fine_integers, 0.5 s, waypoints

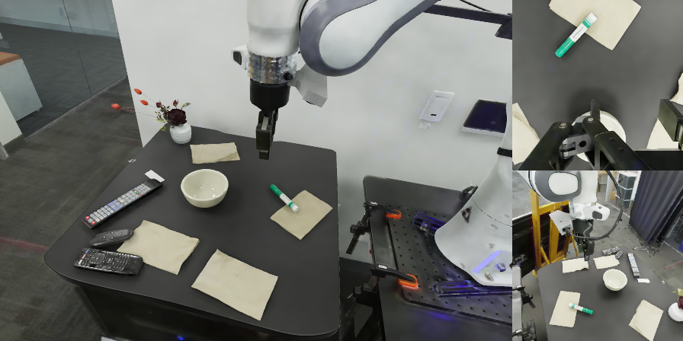R 506 -8 253, -3 -10 -99, -3 99 -10, 60. Camera 450 513 608, 11 -77 -63, -98 -20 7
50598,-825,25270,420,-31043,1554,5951

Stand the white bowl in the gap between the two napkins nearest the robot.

68037,2279,12347,-30,-31240,3212,5294
